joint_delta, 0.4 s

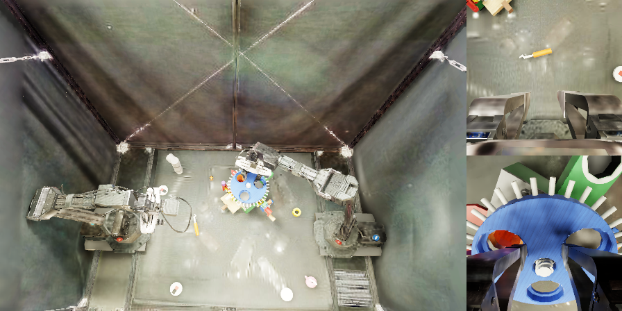R joints -34 20 -9 11 81 75, 206 -74 145, -17 6 -98, -34 -94 1, 36. L joints 0 -38 27 0 84 0, 2 255 275, 0 -29 -96, -100 0 0, 30. Camera -223 0 1250, 44 0 -90, 2 -100 1

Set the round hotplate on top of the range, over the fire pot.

R502502513498489499464 L500500500500500500499
